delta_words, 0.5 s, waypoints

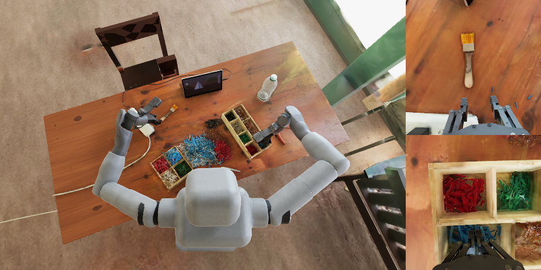R 339 1233 365, -32 93 -20, -52 1 85, 3. L -254 1159 483, 32 86 39, 77 0 -64, 37. Camera 1271, 0 95 31, 100 0 0

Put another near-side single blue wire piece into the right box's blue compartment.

R up 1 away 1 tipaway 0 open 15 L right 0 tipaway 0
